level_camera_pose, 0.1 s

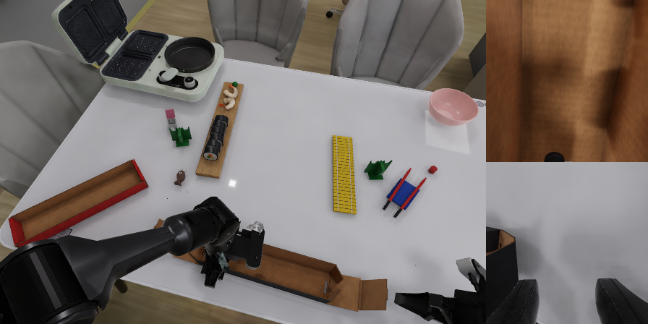R 333 651 94, -58 75 31, 73 65 -20, 39. L -45 682 199, 0 100 0, -25 0 -97, 69. Camera 695, 0 83 55, 100 0 0
R583663274442575531573565480039 L489670300500600500475500403069

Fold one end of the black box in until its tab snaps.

R576661276440576526573565479040 L489670300500600500475500403064
